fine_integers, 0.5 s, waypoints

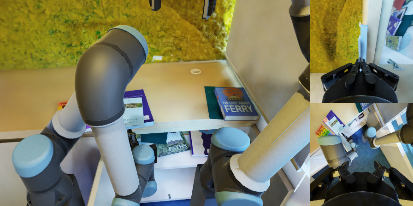R -99 -98 1063, 0 0 -100, -57 -82 0, 85. L 255 24 432, 98 19 0, 0 1 -100, 1. Camera -504 -18 1183, 79 -7 -61, -9 -100 0
-9871,-9753,106319,29976,-9336,-39,8492,25479,2370,43193,-12917,10678,-10582,102

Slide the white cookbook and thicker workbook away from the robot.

-9876,-9757,106326,29980,-9338,-42,8496,26908,4525,43221,-12783,10976,-10975,7
